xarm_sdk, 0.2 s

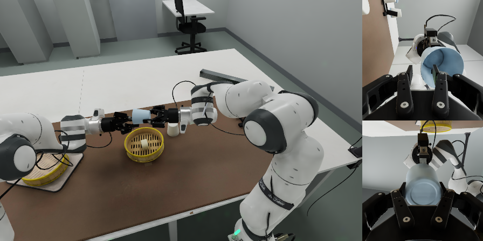R 524 -45 264, 23 97 0, -97 23 0, 64. L 532 4 230, -27 -96 11, 1 11 99, 39. Camera -213 -11 897, 71 -21 -68, -28 -96 0
right.set_servo_cartesian([523.8, -44.5, 264.3, -145.2, 89.7, -68.5])
right.set_gripper_position(618)
left.set_servo_cartesian([532.1, 3.9, 230.5, 83.9, -0.8, -15.5])
left.set_gripper_position(383)

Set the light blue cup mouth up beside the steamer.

right.set_gripper_position(230)
left.set_servo_cartesian([536.1, -2.6, 228.7, 84.6, 0.0, -16.2])
left.set_gripper_position(389)
